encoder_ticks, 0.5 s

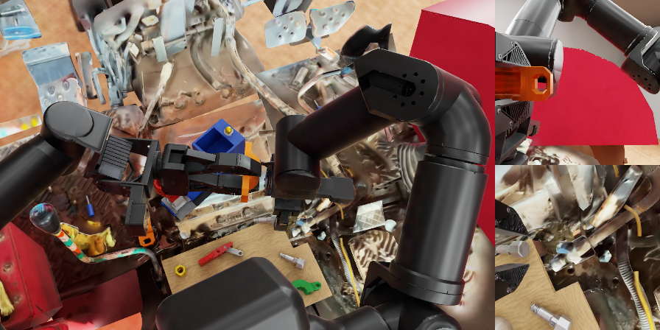R joints 50 -149 -28 -123 74 -37 7, 332 -210 106, 4 5 -100, -90 43 -1, 35. L joints 75 159 62 -74 -5 -67 25, 323 -137 409, -44 -90 -4, -15 12 -98, 38. Camera 7 4 1167, 41 -16 -90, -38 -93 0
2612,356,1733,650,2895,1624,2122,35,2897,3857,2748,1201,1994,1281,2329,38

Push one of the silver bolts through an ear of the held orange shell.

2638,349,1734,664,2902,1635,2130,35,2897,3857,2748,1201,1994,1281,2329,0
